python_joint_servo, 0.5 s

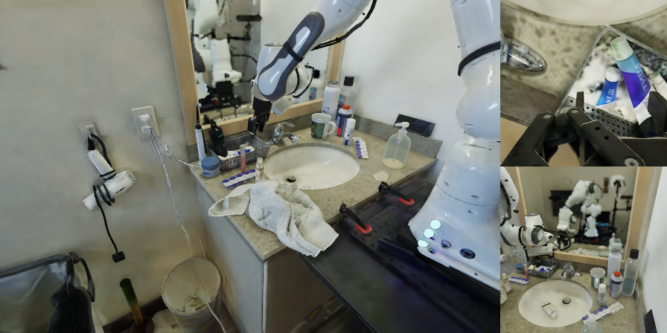R joints -1 31 8 -114 -10 159 -13, 666 92 105, 24 3 -97, -43 90 -7, 64. Camera -99 616 512, 72 -46 -52, -55 -84 -1
arm.servo_j([-0.017, 0.546, 0.147, -1.983, -0.167, 2.768, -0.228])
arm.gripper.move(0.064)

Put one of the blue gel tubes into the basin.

arm.servo_j([-0.032, 0.645, 0.183, -1.848, -0.129, 2.733, -0.244])
